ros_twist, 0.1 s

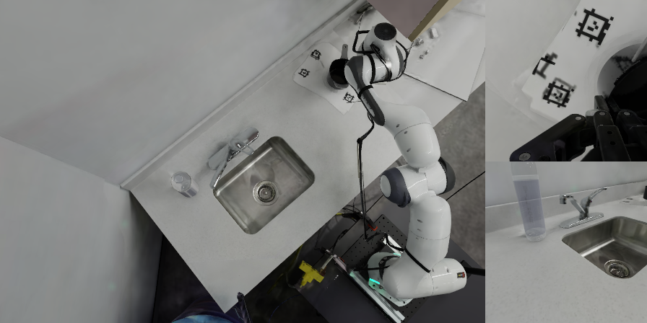R 652 -460 101, 1 -7 -100, 79 62 -4, 6. Camera 499 327 1437, 15 -14 -98, -69 -72 0

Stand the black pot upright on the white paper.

twist: {linear: {x: -0.002, y: -0.001, z: -0.007}, angular: {x: 0.00, y: 0.00, z: 0.00}}
gripper: {position: 0.000}
